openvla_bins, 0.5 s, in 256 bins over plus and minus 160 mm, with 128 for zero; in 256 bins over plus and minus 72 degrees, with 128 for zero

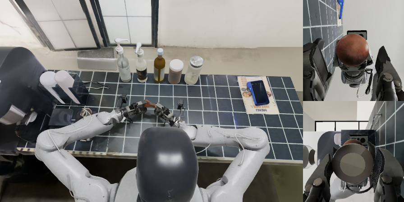R 32 32 1044, -70 -63 33, 1 46 89, 56. L -39 21 1049, 91 -38 19, -1 -47 -88, 65. Camera 1070, -1 -47 -89

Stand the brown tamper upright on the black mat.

128 128 128 128 128 128 34 134 126 129 128 128 128 130
